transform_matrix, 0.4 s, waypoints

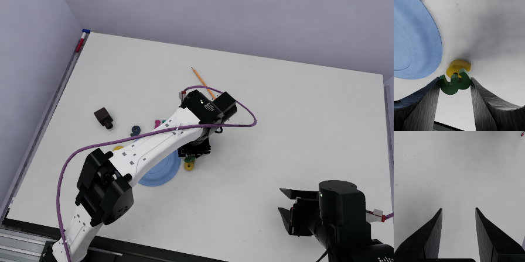R 249 -200 155, 47 7 -88, 88 11 47, 45. L 346 59 49, 6 22 -97, 33 -92 -18, 37. Camera 145 1 779, 36 7 -93, 19 -98 0
right matrix: -0.125 0.876 0.465 0.249 0.992 0.106 0.067 -0.200 0.009 0.470 -0.883 0.155; gripper: 0.045
left matrix: 0.941 0.334 0.061 0.346 0.314 -0.924 0.217 0.059 0.129 -0.185 -0.974 0.049; gripper: 0.037

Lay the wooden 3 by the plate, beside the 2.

right matrix: -0.126 0.876 0.466 0.249 0.992 0.106 0.069 -0.200 0.011 0.471 -0.882 0.155
left matrix: 0.752 0.649 0.116 0.373 0.586 -0.738 0.334 0.079 0.302 -0.184 -0.935 0.053; gripper: 0.000
